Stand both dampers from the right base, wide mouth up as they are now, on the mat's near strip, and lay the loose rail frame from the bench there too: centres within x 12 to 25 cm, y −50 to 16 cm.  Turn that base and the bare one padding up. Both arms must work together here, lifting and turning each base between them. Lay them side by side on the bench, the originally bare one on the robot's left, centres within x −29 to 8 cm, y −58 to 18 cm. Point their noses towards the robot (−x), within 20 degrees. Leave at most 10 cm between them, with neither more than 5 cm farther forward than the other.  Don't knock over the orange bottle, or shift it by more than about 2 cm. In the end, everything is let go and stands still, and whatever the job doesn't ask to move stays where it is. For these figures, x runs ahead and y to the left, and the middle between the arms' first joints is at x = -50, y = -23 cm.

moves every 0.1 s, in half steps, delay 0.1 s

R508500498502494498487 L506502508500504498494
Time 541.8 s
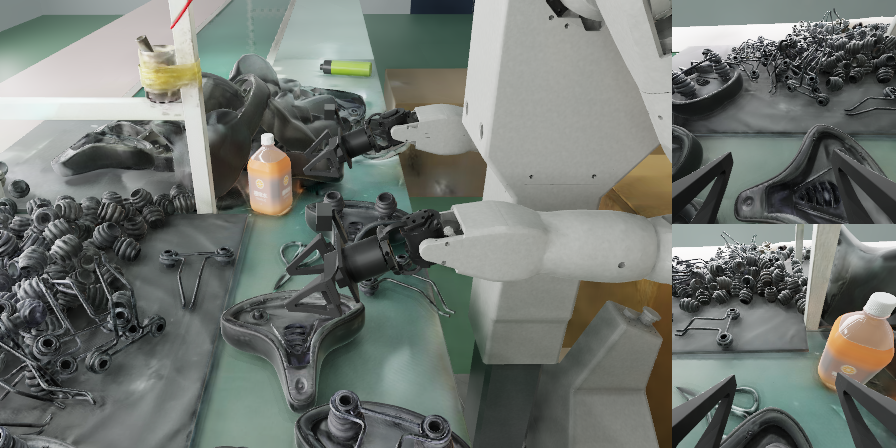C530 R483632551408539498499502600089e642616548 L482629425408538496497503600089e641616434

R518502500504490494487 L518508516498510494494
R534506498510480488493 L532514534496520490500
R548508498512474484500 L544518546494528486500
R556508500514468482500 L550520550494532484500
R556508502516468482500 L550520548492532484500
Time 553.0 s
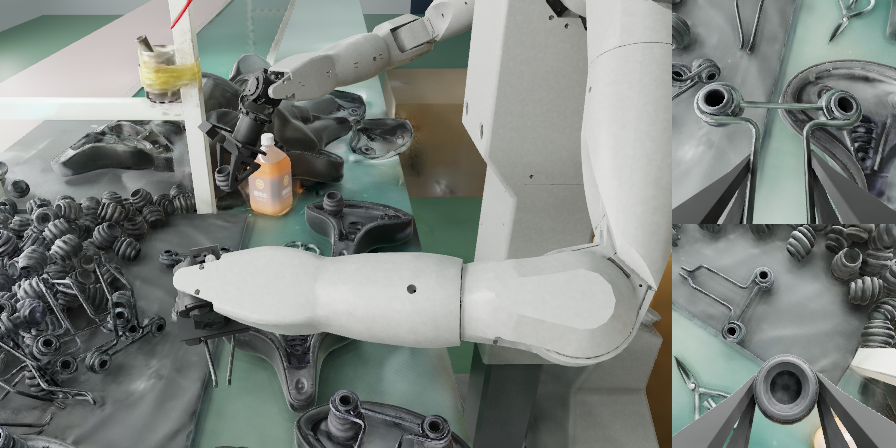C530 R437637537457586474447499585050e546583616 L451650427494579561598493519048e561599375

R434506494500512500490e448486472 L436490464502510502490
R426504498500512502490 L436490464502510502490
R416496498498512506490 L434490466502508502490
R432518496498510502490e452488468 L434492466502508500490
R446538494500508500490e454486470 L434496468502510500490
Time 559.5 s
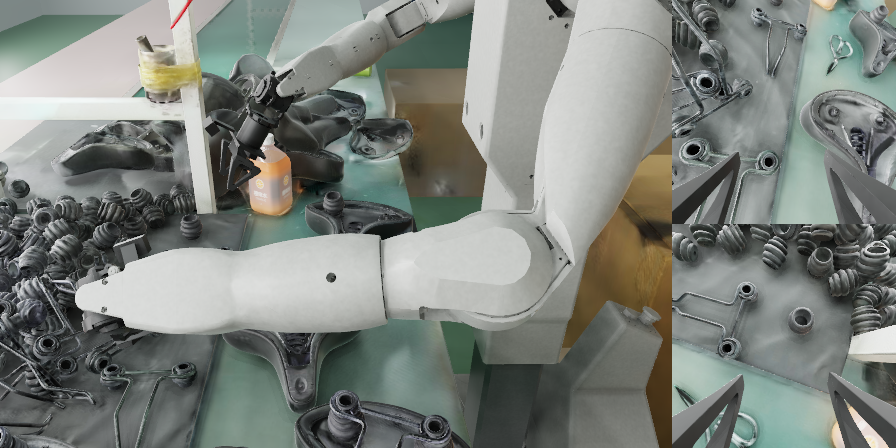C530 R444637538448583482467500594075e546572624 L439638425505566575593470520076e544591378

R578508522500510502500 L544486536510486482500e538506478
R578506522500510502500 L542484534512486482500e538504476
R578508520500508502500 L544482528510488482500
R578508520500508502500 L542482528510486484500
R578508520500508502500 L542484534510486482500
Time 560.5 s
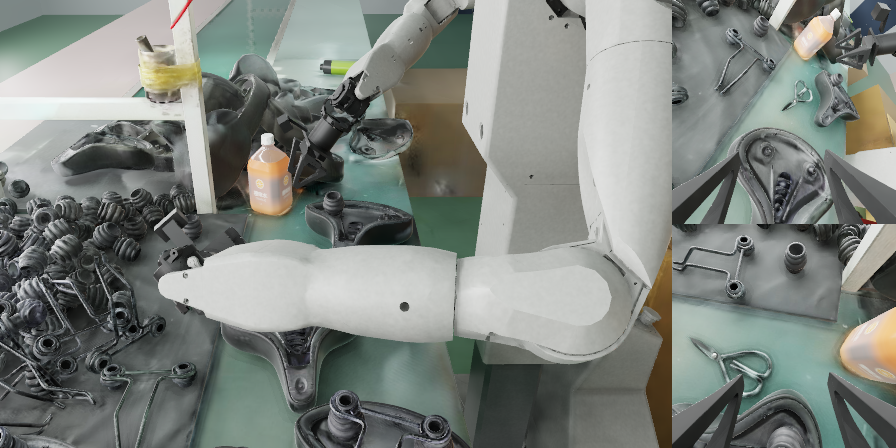C530 R479638544440579488482501598075e568567638 L458629442501549587573440533076e564599374

R576506520502508502500 L544486542512488482500e544514500
R570506520502508502500e548488516 L540488538512488484500e540510496
R552506514e538494512 L532490524508492488500
R548510512500504500500 L524496512504494492500
R544508512500504500500 L518494514504494492500
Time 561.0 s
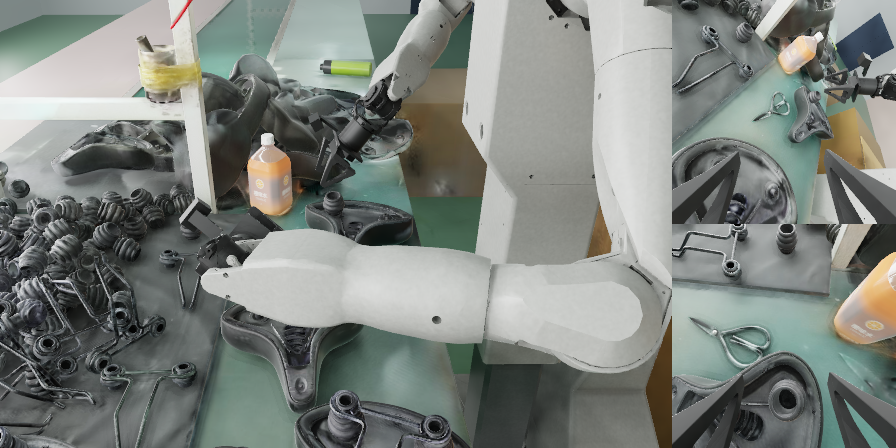C530 R494639546437578491487501599075e577564641 L466626450498542591562430534076e572602374

R536504512 L518492518506494492500e510478470
R528504512502504502500 L520492516504498494500
R524504510 L508492496500496496500
R518504506 L502494498e500480476
R516502506 L506494504502498496500
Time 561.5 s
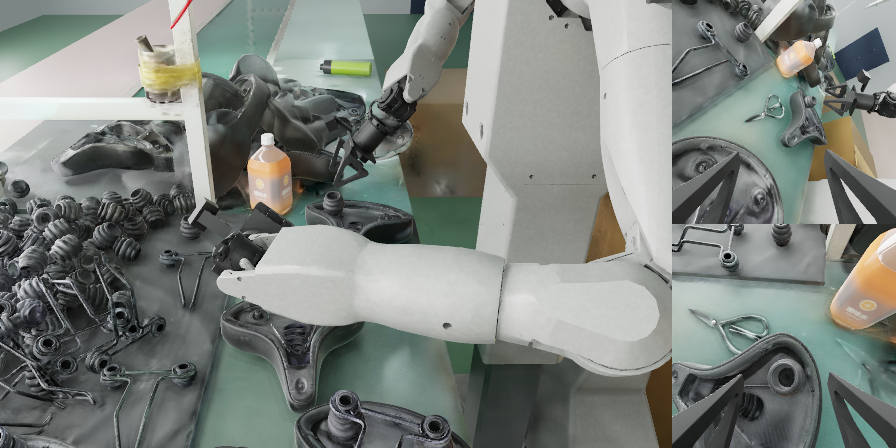C530 R500640547436577493490501599075e580562643 L470624454497538592557425533076e574600371

R514502508500502500500 L506496502
R518502508 L504490502502496498500e500480478
R518504510 L510492508504496496500e500474472
R512504508 L508498500
R506502506e510502500 L494494488
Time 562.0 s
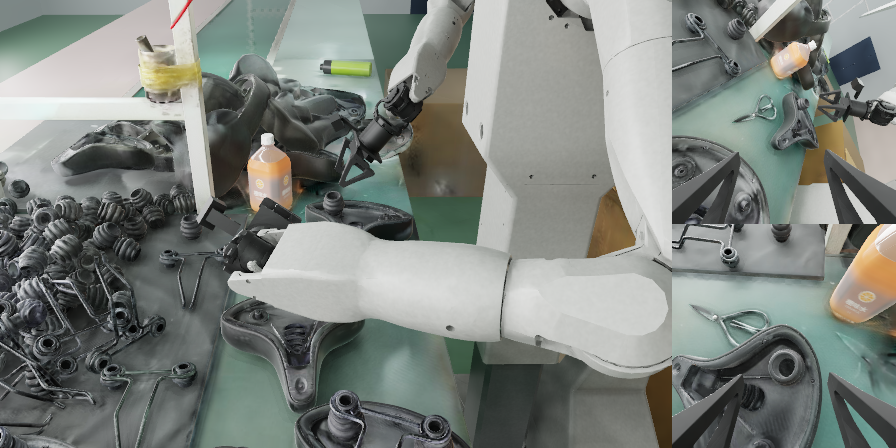C530 R502640548436577493490501600075e582561643 L472624457497536593554422532076e575597367

R502502504 L496498494
R506504502 L496498496
R508506502 L496498498
R502502504 L496498498
R502502504
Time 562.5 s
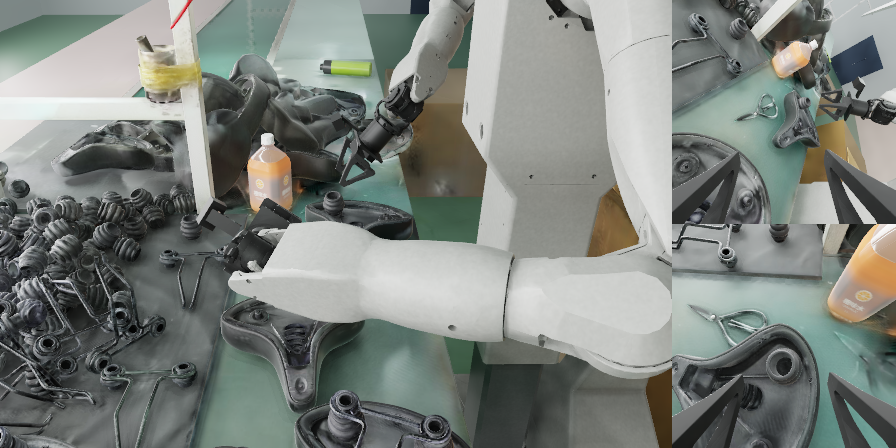C530 R502640548436576493491501600075e583562643 L472623456496537593554423533076e575596366

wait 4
R496512500
R492522498
R484540494
R478550490
R484542488
R490534492
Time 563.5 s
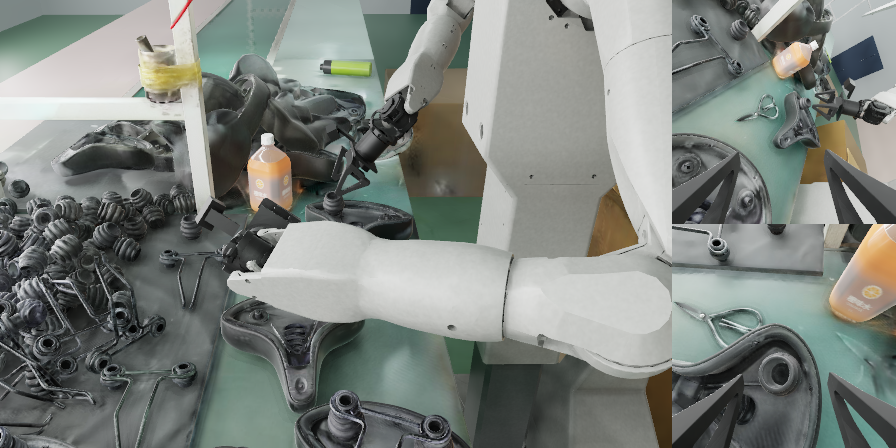C530 R499648549436577494491500600075e582566641 L472623456496537593554423533076e575596366

R494530494
R496530496e508528486
R498528494e510528486
R504526494
R506520494
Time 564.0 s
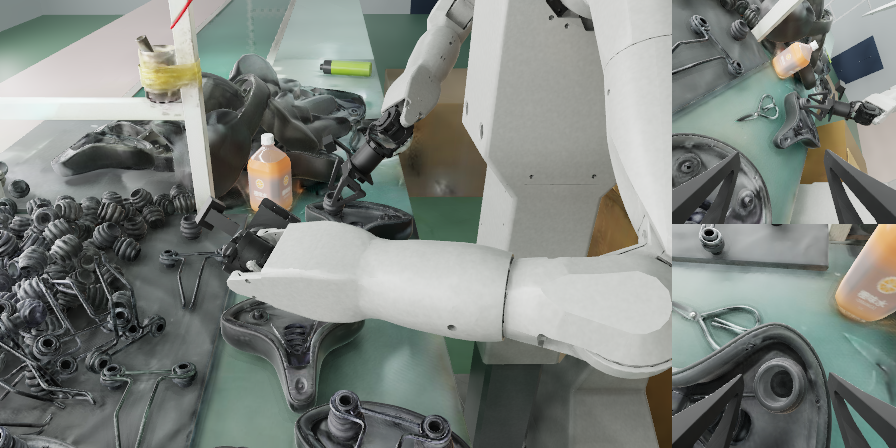C530 R499654548436577494491500600075e582571639 L472623456496537593554423533076e575596366

R498512498
R496514498
R498516498
R498514496
R500508496500502502460
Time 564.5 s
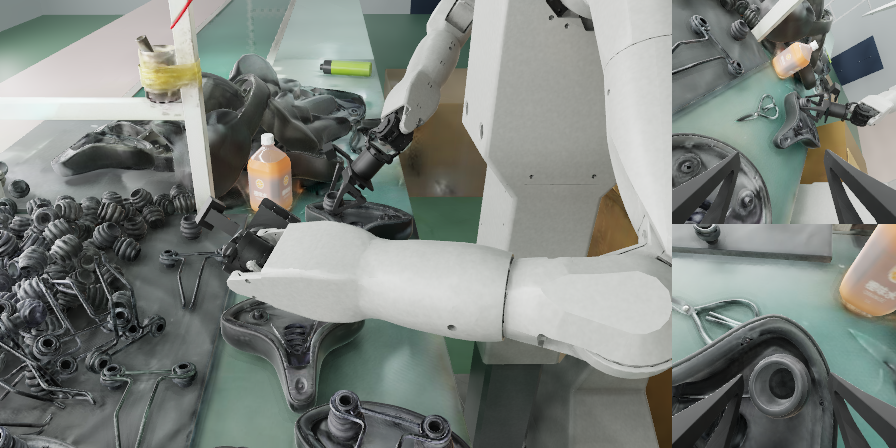C530 R498657548436577494491500600075e583572638 L472623456496537593554423533076e575596366

R500504496500502502460e506512494
R500502496500500500460
R502504498500500498460
R500502498500500500460
R498502500500500500460
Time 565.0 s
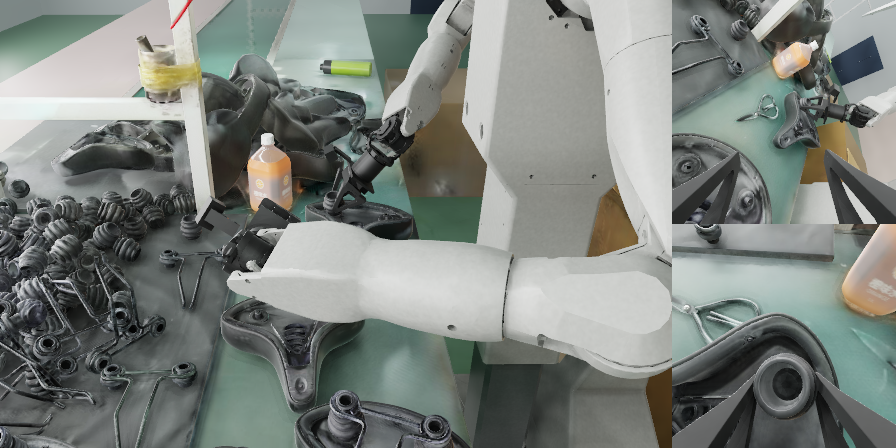C530 R498657548436576494491500600049e583573637 L472623456496537593554423533076e575596366

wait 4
R498494500
R498486500
R500470498
R500454500
R494418496
R492394502
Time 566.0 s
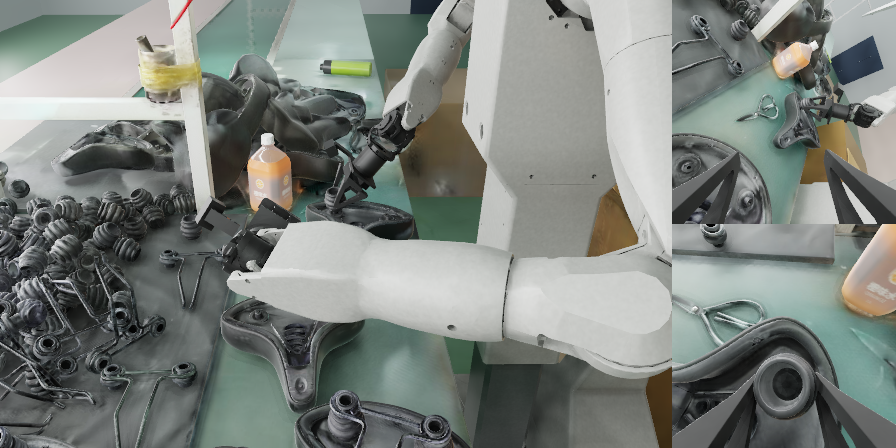C530 R499651546437578494491500600049e583572638 L472623456496537593554423533076e575596366

R466408502e498478510
R444438498e490504496
R436482496
R446508482
R430506484
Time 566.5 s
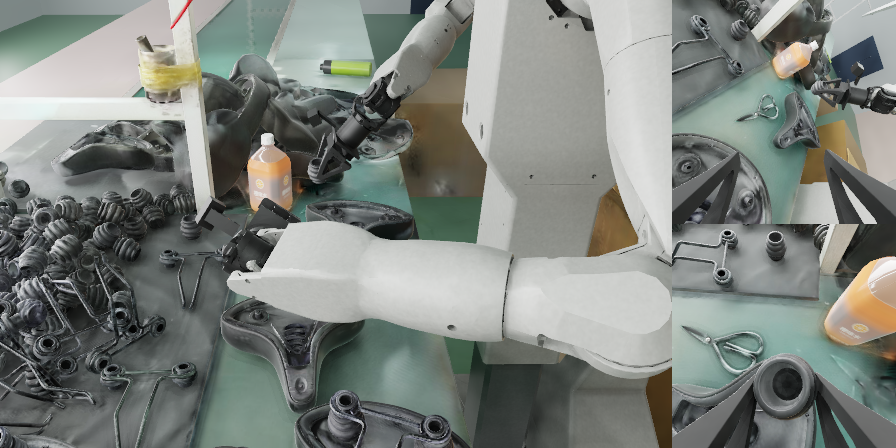C530 R488639547437578495491499600049e579570638 L472623456496537593554423533076e575596366

R422500488
R420498488
R424502486
R426502486e472542464
R424502488e474542462
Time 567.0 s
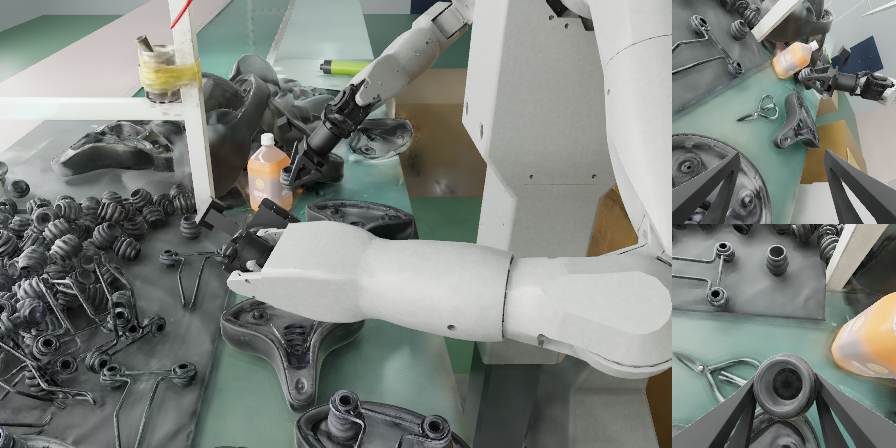C530 R470640546437577495491499600049e571579631 L472623456496537593554423533076e575596366

R428504484
R436512482
R430506484
R424500488
R422500488e464530458
